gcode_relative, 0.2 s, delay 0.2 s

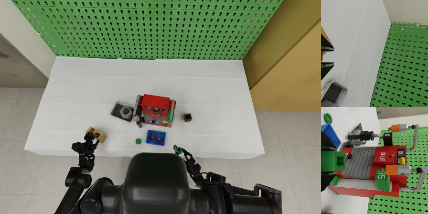R 248 -133 206, 82 55 -17, 56 -83 0, 28. L 343 465 161, 93 21 -29, 27 -95 18, 17. Camera 70 -6 1249, 42 0 -91, 5 -100 2

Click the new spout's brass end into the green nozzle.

T1 G91 G1 X0.0 Y0.0 Z0.0 A0.0 B0.0 C0.0 S0.0
T2 G91 G1 X0.0 Y-0.4 Z-0.2 A0.0 B0.0 C0.0 S32.4
